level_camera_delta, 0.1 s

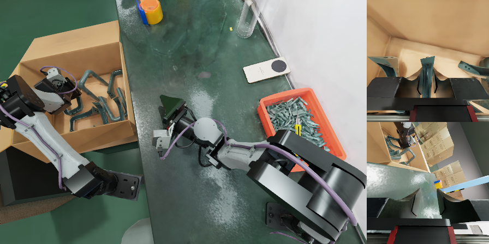R -113 501 214, -86 -2 50, 26 -87 42, 47. L -644 763 430, -30 56 78, 92 -5 38, 24. Camera 610, -8 95 29, 100 8 0

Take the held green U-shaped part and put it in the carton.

R500500500500500500499 L484507506507497509476
